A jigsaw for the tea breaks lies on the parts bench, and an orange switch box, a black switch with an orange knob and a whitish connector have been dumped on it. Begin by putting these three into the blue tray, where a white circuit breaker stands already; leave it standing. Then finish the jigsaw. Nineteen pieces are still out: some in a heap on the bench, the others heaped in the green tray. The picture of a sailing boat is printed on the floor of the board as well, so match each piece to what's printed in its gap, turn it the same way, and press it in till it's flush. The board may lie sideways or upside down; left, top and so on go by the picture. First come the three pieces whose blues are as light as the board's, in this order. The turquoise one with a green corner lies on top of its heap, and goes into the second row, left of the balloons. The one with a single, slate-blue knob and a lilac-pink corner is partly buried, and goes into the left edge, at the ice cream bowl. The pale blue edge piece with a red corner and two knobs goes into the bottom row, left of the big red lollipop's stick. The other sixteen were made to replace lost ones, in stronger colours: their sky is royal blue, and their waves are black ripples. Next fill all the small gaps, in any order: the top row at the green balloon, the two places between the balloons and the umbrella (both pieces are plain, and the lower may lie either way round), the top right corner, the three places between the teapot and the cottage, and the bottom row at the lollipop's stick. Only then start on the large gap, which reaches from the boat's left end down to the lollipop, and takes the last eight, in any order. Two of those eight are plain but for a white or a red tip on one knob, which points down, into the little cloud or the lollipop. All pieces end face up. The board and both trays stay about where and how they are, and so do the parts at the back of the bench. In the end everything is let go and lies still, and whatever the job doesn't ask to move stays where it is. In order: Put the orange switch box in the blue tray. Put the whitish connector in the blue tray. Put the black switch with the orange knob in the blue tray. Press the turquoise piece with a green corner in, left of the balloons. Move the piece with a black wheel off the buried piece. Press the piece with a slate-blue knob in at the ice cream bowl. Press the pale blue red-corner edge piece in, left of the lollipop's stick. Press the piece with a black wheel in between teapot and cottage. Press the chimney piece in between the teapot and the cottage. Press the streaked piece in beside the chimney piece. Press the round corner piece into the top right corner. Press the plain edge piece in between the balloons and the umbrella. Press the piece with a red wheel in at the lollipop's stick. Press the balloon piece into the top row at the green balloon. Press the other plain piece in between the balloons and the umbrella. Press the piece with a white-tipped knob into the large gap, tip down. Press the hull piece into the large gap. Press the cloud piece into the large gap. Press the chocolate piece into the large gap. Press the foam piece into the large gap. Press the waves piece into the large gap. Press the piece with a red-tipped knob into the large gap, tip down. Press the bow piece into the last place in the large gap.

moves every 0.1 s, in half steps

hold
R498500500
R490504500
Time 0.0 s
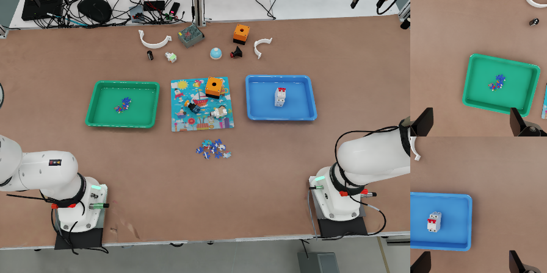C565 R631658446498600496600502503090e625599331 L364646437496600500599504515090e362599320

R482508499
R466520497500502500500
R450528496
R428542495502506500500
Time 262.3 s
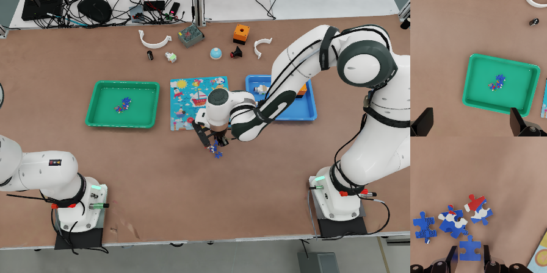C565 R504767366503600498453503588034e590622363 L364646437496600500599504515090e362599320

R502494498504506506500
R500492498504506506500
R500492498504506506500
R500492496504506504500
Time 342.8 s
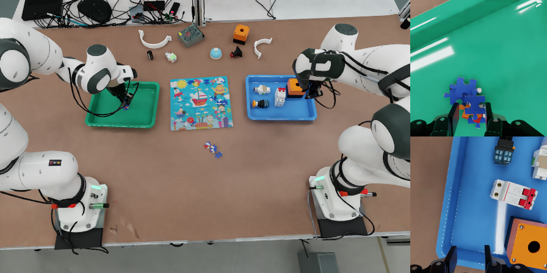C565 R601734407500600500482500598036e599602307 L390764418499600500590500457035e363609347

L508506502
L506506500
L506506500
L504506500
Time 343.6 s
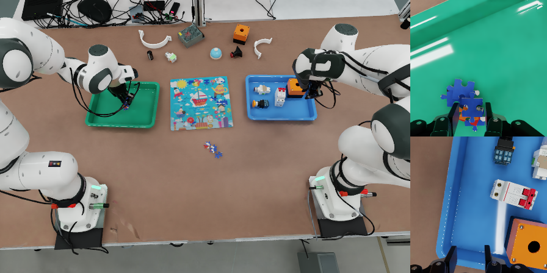C565 R601734407500600500482500598036e599602307 L391765418500600499591500459035e364610348

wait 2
L500500500
L500502502
hold
L500506502
L500508504
L500510504
L500510504
L500510504
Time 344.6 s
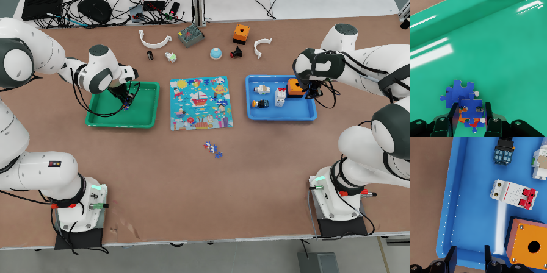C565 R601734407500600500482500598036e599602307 L391766418500600499591500459035e364610349

L500510504
L500510502
L500510502
L498508502
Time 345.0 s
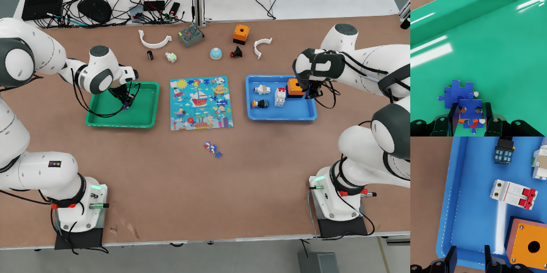C565 R601734407500600500482500598036e599602307 L391767417500600498591499459035e364611350

L498506504
L498504504
L500504506
L500504506
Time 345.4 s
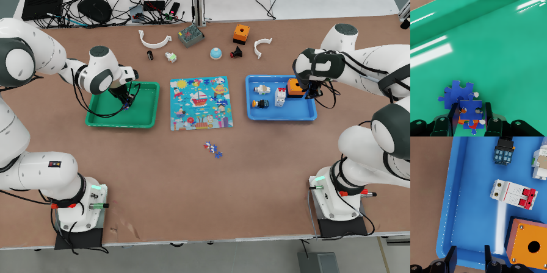C565 R601734407500600500482500598036e599602307 L391767418500600498591499459035e364611350

L500504504
L498504502
hold
hold
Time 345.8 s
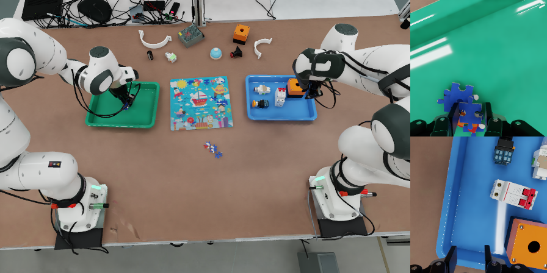C565 R601734407500600500482500598036e599602307 L391768418500600499591499459035e364611351

hold
hold
hold
hold
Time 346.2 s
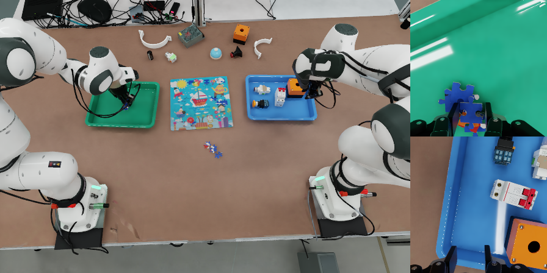C565 R601734407500600500482500598036e599602307 L391768418500600499591500458035e364611351

hold
hold
hold
hold
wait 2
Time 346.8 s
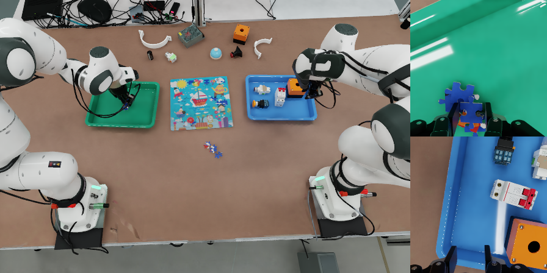C565 R601734407500600500482500598036e599602307 L391768418500600499591500458035e364611351

hold
hold
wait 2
L500500498500500500482
L500498498500500500482
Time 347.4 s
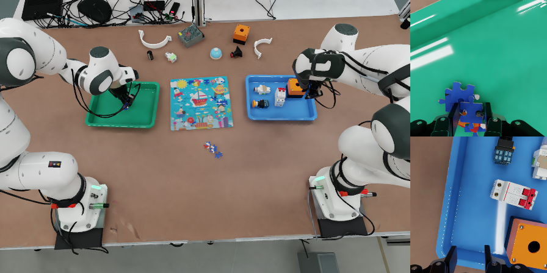C565 R601734407500600500482500598036e599602307 L391768418500600499591500458030e364611351

L500496498500500500483
L498494498500500500492
L500490498500500500492
L502488498500500500492
L508478500500502500490
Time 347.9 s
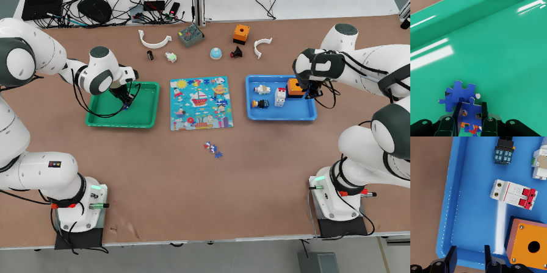C565 R601734407500600500482500598036e599602307 L391768418500600500591500458026e364611350

L514468501500504500490
L530456505500508500490
L540444510500512500490
L555432516500518500490
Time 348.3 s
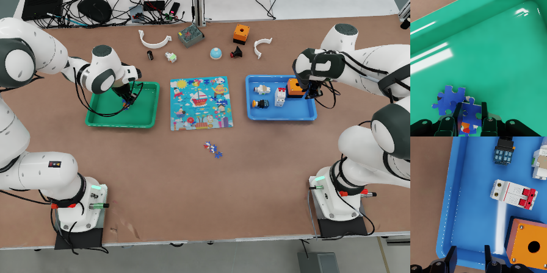C565 R601734407500600500482500598036e599602307 L396765419500600501589500455025e365611349

L567426519498524500490
L585424524498530500490
L601426526496534500490
L621434529496538500490
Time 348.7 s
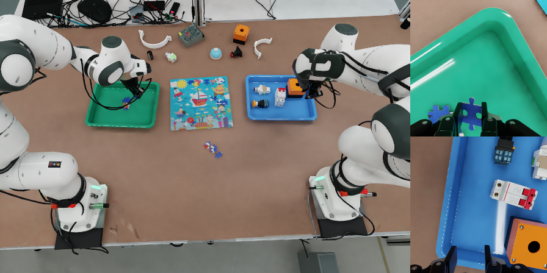C565 R601734407500600500482500598036e599602307 L408756423500600502582502442025e367609347

L637444532494540500490
L653460537494546500490
L662480541492548498490
L668504547492552498490
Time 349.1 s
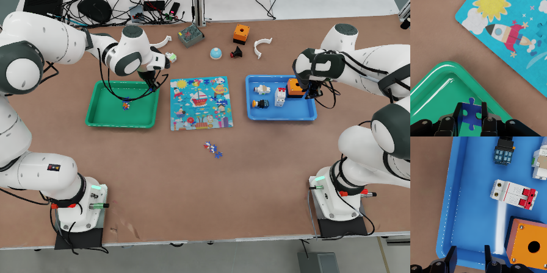C565 R601734407500600500482500598036e599602307 L429749427500600503567502426025e373612349

L670522553492554500490
L670536557492554500490
L672542558494554500490
L666544557494552500490
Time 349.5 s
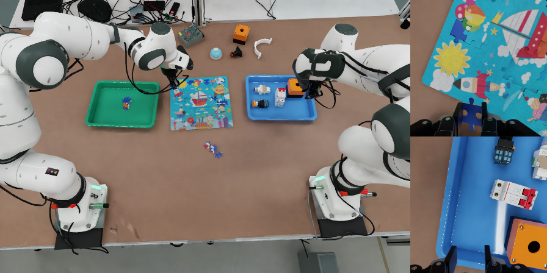C565 R601734407500600500482500598036e599602307 L453753434500600502546502411025e381623360

L660544555494550500490
L648542553494546500490
L638540550494542500490
L622536545494538502490
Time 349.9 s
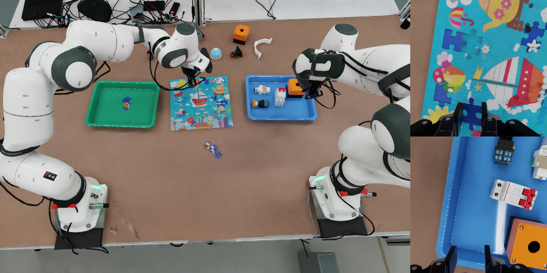C565 R601734407500600500482500598036e599602307 L474759440500600502525501403025e392638368

L610532541496534502490
L593526534496528500490
L577520529496524500490
L557514523496520500490
